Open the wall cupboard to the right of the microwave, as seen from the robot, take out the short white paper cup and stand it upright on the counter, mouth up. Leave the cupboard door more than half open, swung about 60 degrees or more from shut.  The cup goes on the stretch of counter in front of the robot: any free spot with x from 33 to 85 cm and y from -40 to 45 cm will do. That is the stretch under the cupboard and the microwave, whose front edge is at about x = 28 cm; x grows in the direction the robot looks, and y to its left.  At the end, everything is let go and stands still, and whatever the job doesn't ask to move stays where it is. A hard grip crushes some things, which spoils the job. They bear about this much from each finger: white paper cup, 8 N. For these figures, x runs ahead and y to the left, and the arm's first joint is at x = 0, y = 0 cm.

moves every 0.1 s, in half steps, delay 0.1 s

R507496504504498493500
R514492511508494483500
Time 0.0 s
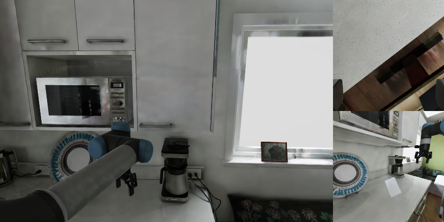C511 R456629435501600500576499435085

R526484519515490470500
R535476527521486460500
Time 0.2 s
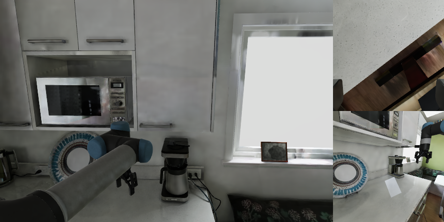C511 R457628436505600502577497436085

R541470533524484451500
R542466537527484448500
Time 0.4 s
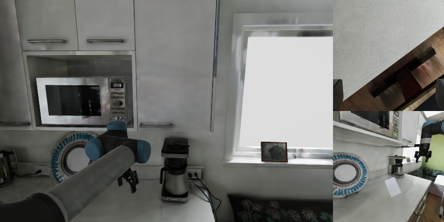C511 R459627438514599507578493438085

R544464538527482445500
R544464538528482444500
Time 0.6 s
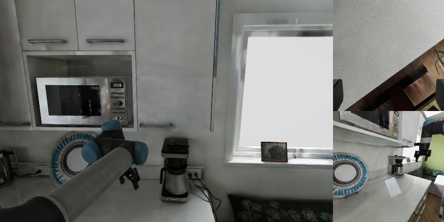C511 R462625440525596513579488440085

R545462540528482444460
R545462540528482444460
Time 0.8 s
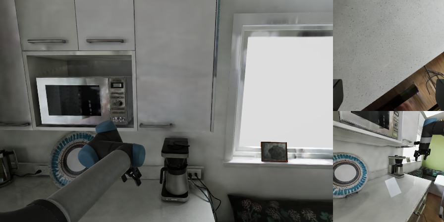C511 R465622443535591520580482442085

R544462538528482444460
R544460538528482444490
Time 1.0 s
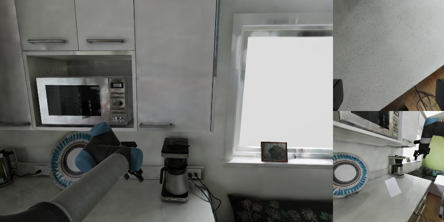C511 R468620445545585527579476444075

R542460537528484441460
R542460537528484441472
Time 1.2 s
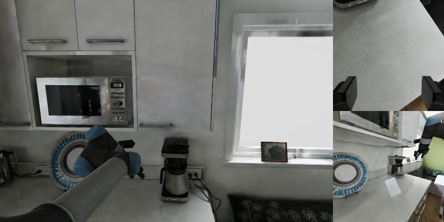C511 R470617448553578534578470446046

R541460538528484441486
R539460537527484443487
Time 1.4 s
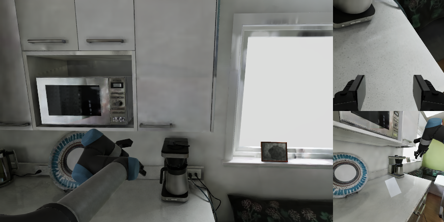C511 R473613451563566542575462446036

R538460536527484443493
R538458536527484443500
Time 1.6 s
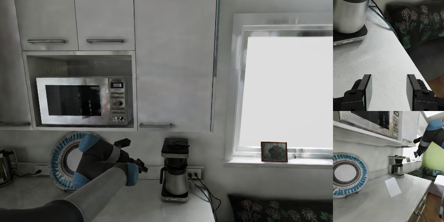C511 R476611454569555548572456446032

R536458534527486443500
R534458534527486443500
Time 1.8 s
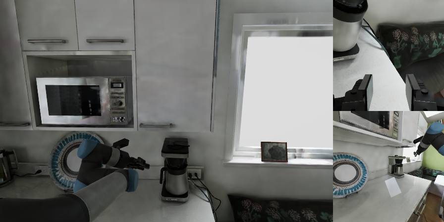C511 R478608456572546552570452446032

R532458533525486441500
R532458533525488441500
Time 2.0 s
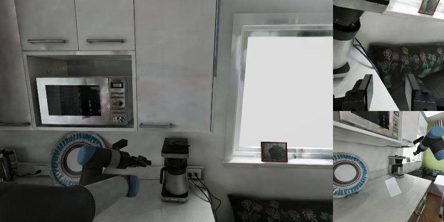C511 R480605458575534556565448445032

R531458532526488440500
R531458532526488440500
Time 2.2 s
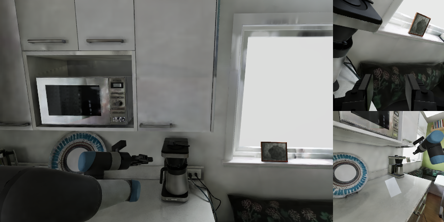C511 R481602460577522560560443444032

R529460530526488440500
R529460530526490440500
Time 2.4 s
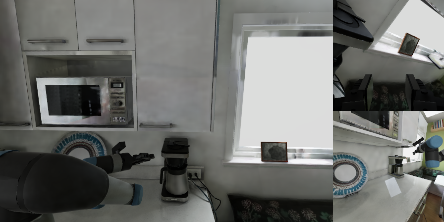C511 R483600463577508563554439442032

R526460530526490440500
R526460530526490440500
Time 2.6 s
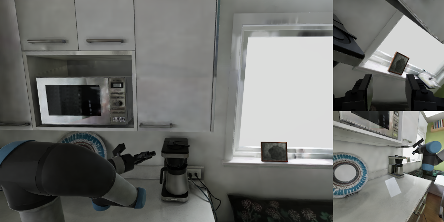C511 R485597465576495565548436440032

R524460530526490440500
R522460532526490440500
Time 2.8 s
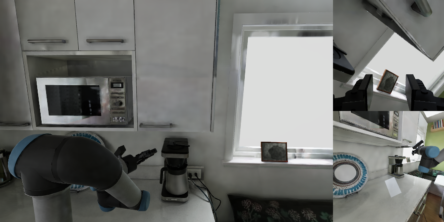C511 R486594467573482566541434437032

R521460530526490440500
R519460532526492440500
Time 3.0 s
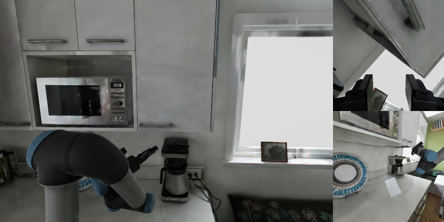C511 R488591469567467566533433433032

R518460531526492440500
R518460531526492440500
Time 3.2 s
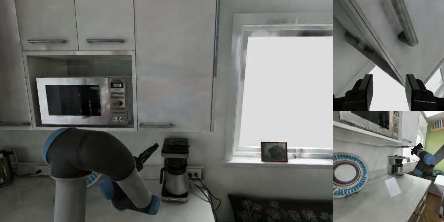C511 R489589471562458566528433431032

R516462529526492440500
R516462529526490440500
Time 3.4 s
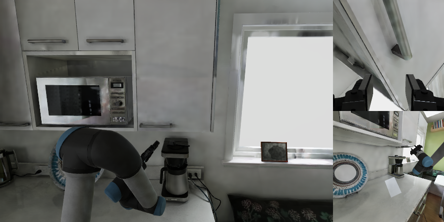C511 R490586472555447564521435427032

R514464529526490440500
R512464528526490440500
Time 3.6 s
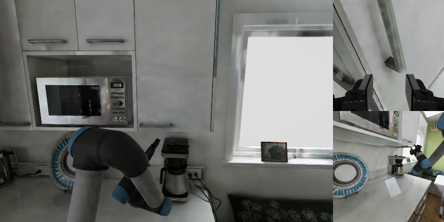C511 R491584474547436562514437424032

R512466528526492440500
R511464527528492441500
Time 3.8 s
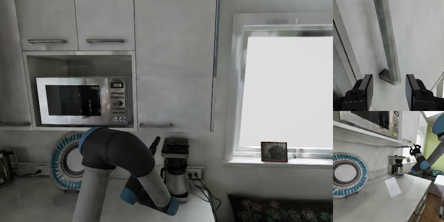C511 R491581476537428558508440420032

R509470522524492445500
R508474521521494451500
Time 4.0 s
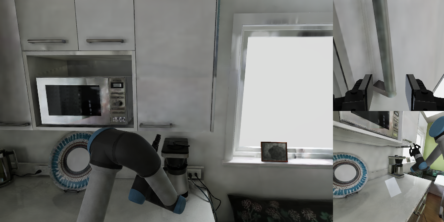C511 R492579477526420554502444417032

R506484514516496466500
R505492510509498478500
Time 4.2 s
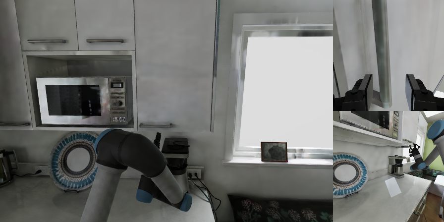C511 R492577478518416551498448415032

R503498506505498489500
R503500503503498494500
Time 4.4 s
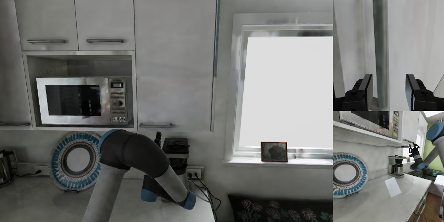C511 R492577479514414549496450414032

hold
hold
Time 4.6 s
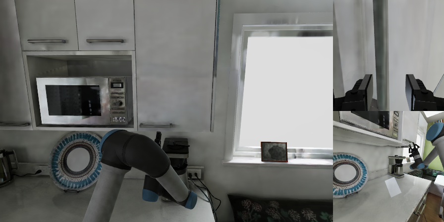C511 R492577479513414549496450413032

hold
hold
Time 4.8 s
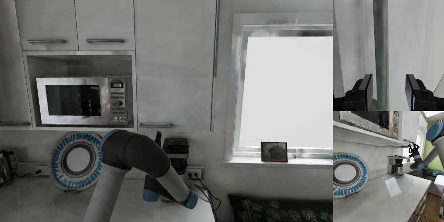C511 R492577479512414549496450413032

hold
hold
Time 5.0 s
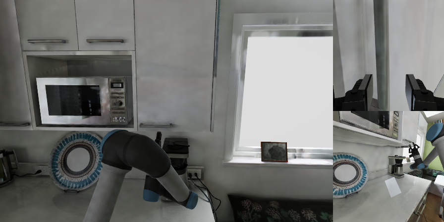C511 R492577479512414549497450413032

hold
R504468523
R508436544
R509430546
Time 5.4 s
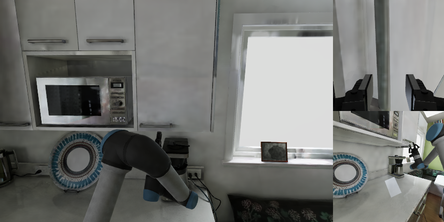C511 R493574481513414549497450414032

R507432542
R504446531
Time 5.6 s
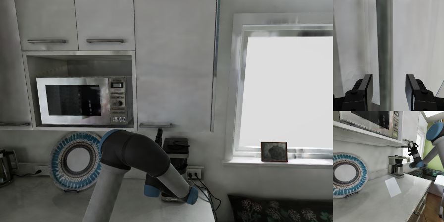C511 R494571484513414549497450414032

R502458521
R500468506
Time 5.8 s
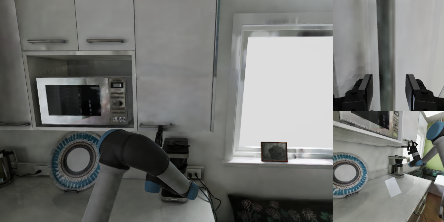C511 R494569486513414550497450414032

R498476493500498500500
R498482479500494503500
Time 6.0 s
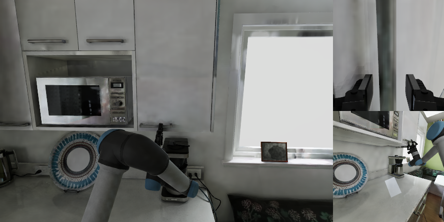C511 R495567486513414550497450414032

R499488469500492506500
R502492460500488506500
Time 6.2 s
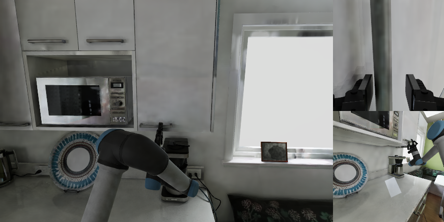C511 R495566485513414550498450414032

R504494455500486508500
R506494450500484508500
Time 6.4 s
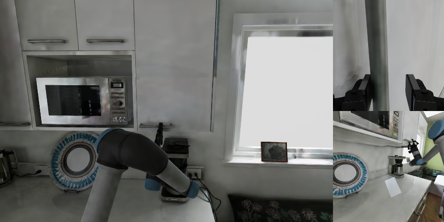C511 R495566483513414550501449414032

R507496449500484508500
R508496447500484508500
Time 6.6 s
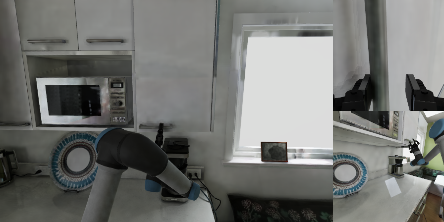C511 R495566480513415551505449414032

R508496447500484508500
R510496449500484508500
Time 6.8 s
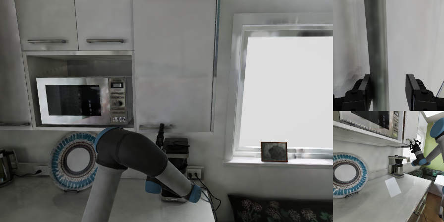C511 R496566477513415551509449414032

R510496449500482508500
R511496450499482507500
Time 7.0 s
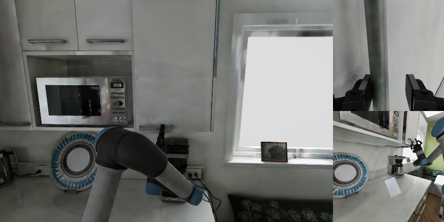C511 R497566474513415552513450415032

R513496449499482507500
R513496449499484507500
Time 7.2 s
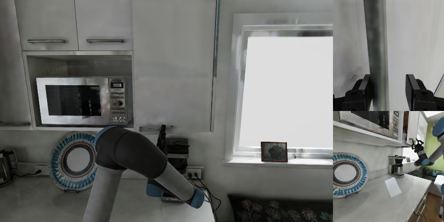C511 R498566471512416553517450415032

R514496450499484507500
R515496451497484509500
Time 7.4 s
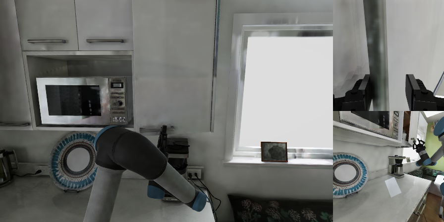C511 R499566468511416553521450416032

R515496451497484509500
R517496453497484509500
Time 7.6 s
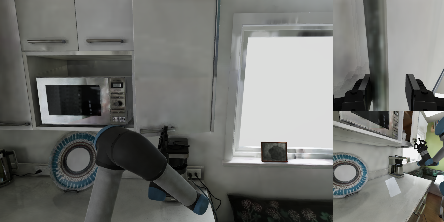C511 R500566466511417554524449417032

R517496453497484509500
R518498454497482509500
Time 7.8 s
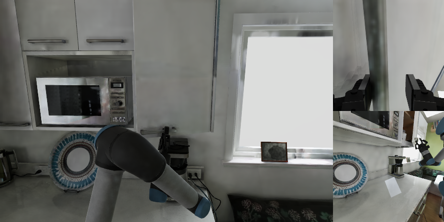C511 R501566463511417555528449418032

R518498454499482507500
R521498454499482507500
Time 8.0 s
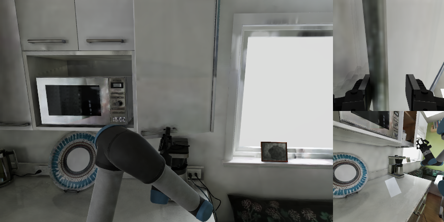C511 R503566460510418556533450420032

R523498455499484507500
R524498457496484507500
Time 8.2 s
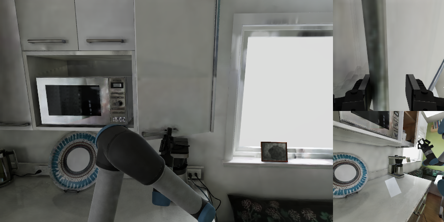C511 R504566458510418557536450421032

R524496457496484507500
R524496457496484507500
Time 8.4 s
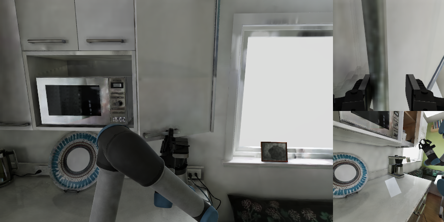C511 R506566455509419558539450423032

R524498457496484507500
R526498458496484507500
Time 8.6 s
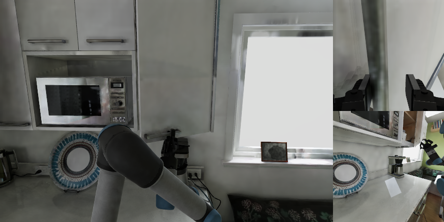C511 R508566453509419559543450425032

R527498460496482507500
R527498462496482507500
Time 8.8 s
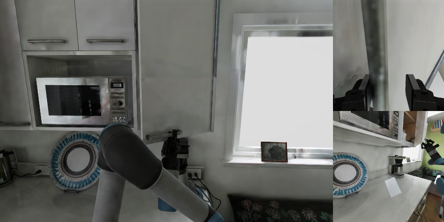C511 R509566450508420560546450427032

R529498464495482506500
R529498464495484506500
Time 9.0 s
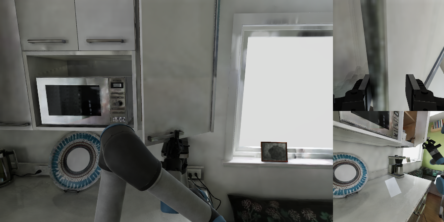C511 R511566448507421561550450429032

R530498462495484506500
R531498464495484506500
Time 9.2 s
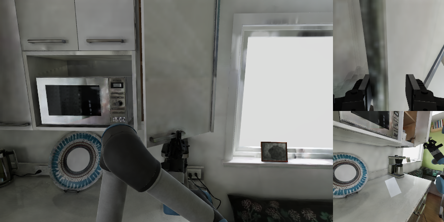C511 R513566446506422562553450431032

R533496465495484506500
R533496468495484506500
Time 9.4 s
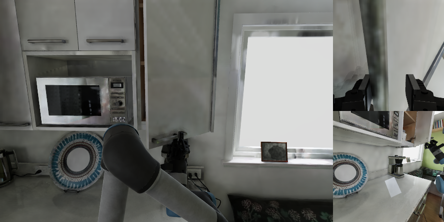C511 R515566444505422563556450434032

R534496469495484506500
R534496469495482506500
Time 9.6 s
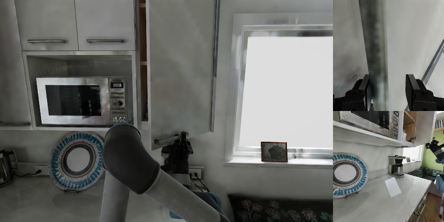C511 R518566442504423564560450437032

R534496469493482504500
R536498471494482503500
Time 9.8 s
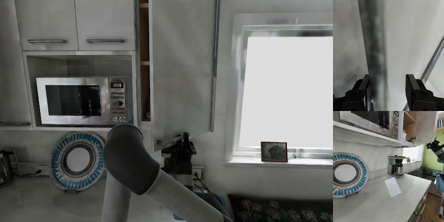C511 R520566440503424565562450439032

R537498472494482503500
R537498472496482502500
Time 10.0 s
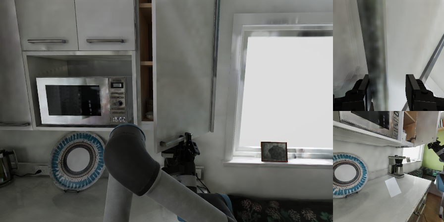C511 R522566439501425566565450442032

R539498473496482502500
R540498475496482502500
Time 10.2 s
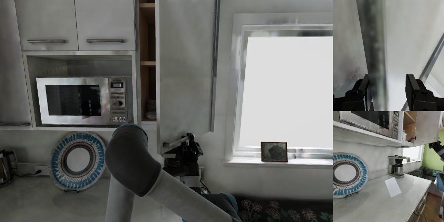C511 R525566437499425567567450445032

R540498475496482502500
R542498476497480503500
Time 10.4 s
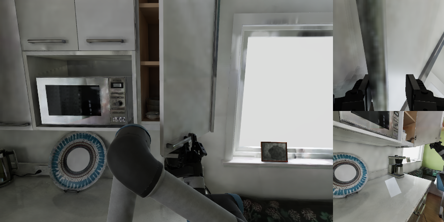C511 R527566435497426567569450448032

R543500477499480501500
R543500480499478501500
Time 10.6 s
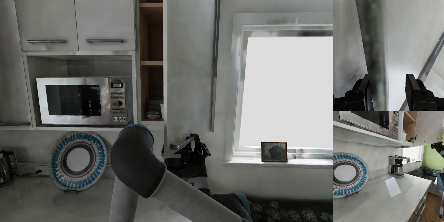C511 R530566434494426567572450451032

R543500480500478500500
R543500480500478500500
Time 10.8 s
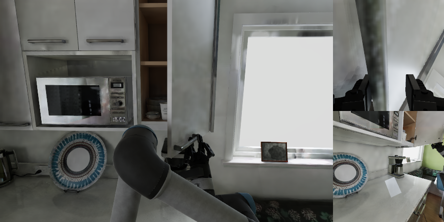C511 R532566433492426567574450455032

R543498480500478500500
R545498482500478500500
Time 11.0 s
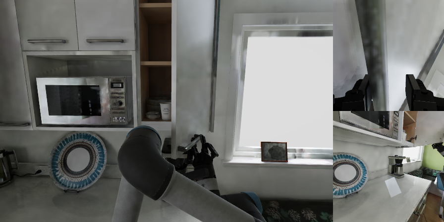C511 R535566432489426567576450458032

R546498483500478500500
R545498484500478500500
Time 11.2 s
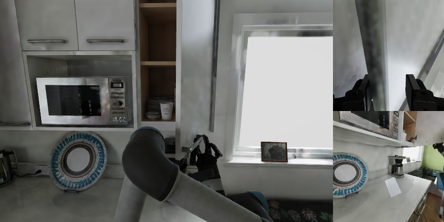C511 R538566431486427566578450462032

R543500486501480499500
R542500487501480499500
